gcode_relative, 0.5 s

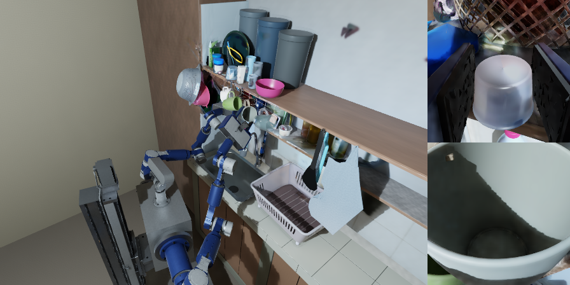R 551 185 159, 77 58 28, 55 -35 -76, 76. L 675 526 25, 84 49 -21, 50 -86 -1, 31. Base. Head 13 15. Camera -27 -796 765, 31 76 -56, 93 -38 0

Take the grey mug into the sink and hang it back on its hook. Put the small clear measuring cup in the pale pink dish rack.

T1 G91 G1 X-2.4 Y-0.7 Z5.4 A-0.4 B0.1 C-0.1 S70.6
T2 G91 G1 X-4.0 Y0.3 Z7.8 A-0.2 B-0.1 C0.3 S25.5
